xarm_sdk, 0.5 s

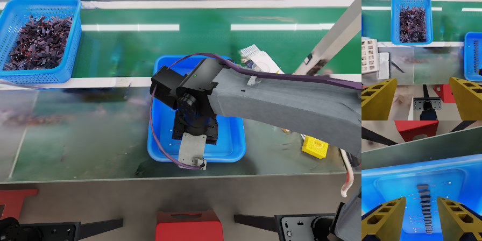R 236 -46 52, 0 -2 -100, 16 99 -2, 54. L 274 392 318, 50 -1 -87, 1 -100 2, 93. Camera 62 0 547, 41 -2 -91, -3 -100 1
right.set_servo_cartesian([236.5, -46.0, 52.3, -179.1, -0.1, 170.8])
right.set_gripper_position(496)
left.set_servo_cartesian([273.8, 392.1, 317.6, 178.7, -29.8, 1.2])
left.set_gripper_position(850)

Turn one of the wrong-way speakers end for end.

right.set_servo_cartesian([233.7, -41.6, 27.8, -179.6, -0.4, 171.1])
